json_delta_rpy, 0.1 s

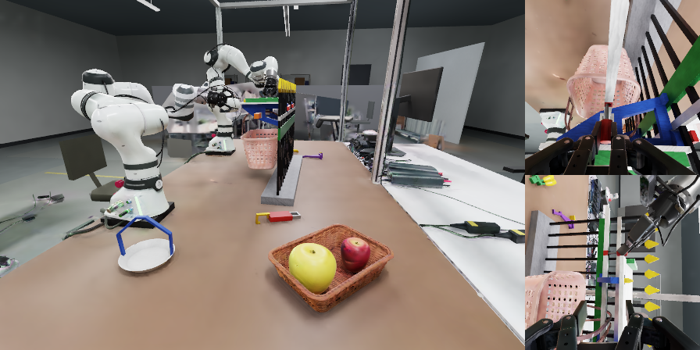R 204 121 399, 96 19 -21, 20 5 98, 52. L 373 229 399, 5 -69 -72, 100 5 2, 16. Camera 556 -1301 454, -14 94 -32, 99 14 0

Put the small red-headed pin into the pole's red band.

{"left": {"position": {"x": 0.3, "y": 0.2, "z": -1.4}, "grip": 0.00}}
